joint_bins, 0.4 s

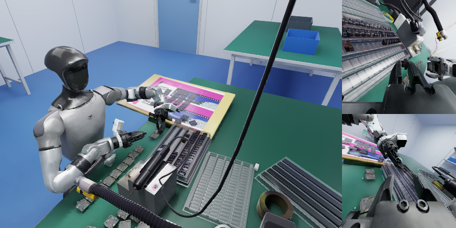R joints -39 -29 69 -37 18 27 -25, 203 112 150, 51 86 -3, 79 -45 42, 39. L joints -3 66 22 -4 -75 61 -48, 250 187 133, 46 -81 -36, -51 -57 64, 12. Camera 641 -440 729, -39 72 -57, 88 47 0

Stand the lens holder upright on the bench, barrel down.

126 133 131 136 125 123 129 119 133 126 127 133 133 120 107 2
